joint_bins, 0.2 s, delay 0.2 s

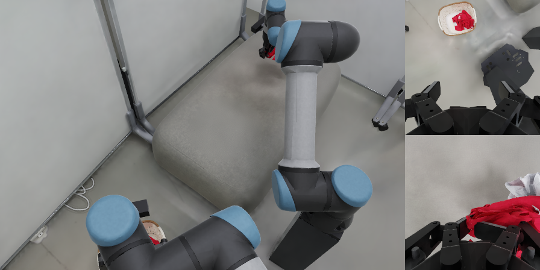R joints -237 -36 71 -130 -93 -47, 530 -840 554, 0 -9 -100, -17 -98 9, 4. L joints -205 -117 117 -90 -89 18, 329 247 903, 0 1 -100, -68 -73 -1, 85. Camera 124 305 1677, 30 -45 -84, -83 -56 0

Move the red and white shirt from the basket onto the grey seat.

128 128 128 128 128 128 1 128 128 128 128 128 128 255
